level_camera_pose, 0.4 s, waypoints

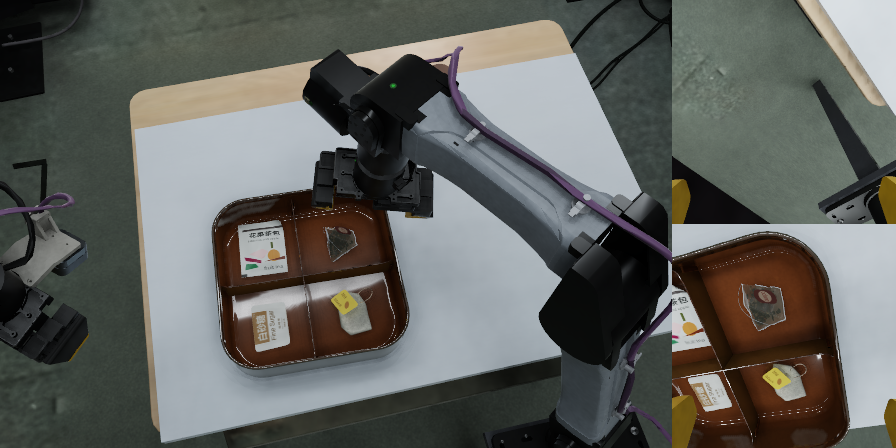R 44 691 351, -5 100 6, 100 6 -8, 92. L -352 683 195, 0 100 -1, 88 0 -48, 92. Camera 852, 0 91 42, 100 0 0
R511673338495600506600506492092 L412671299500600499588500452092

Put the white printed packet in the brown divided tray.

R511672338493600507599507493093 L412671299500600499588500452093
